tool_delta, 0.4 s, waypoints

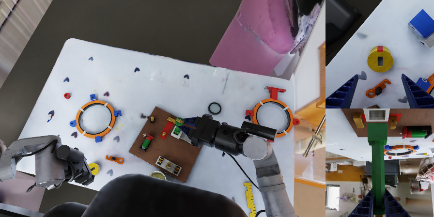R 61 750 238, -76 50 42, -48 1 -88, 18. L -287 843 86, 0 100 0, -53 0 85, 71. Camera 915, 0 93 37, 100 0 0

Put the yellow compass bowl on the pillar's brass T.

R506501503500500500482 L500500500500500500501
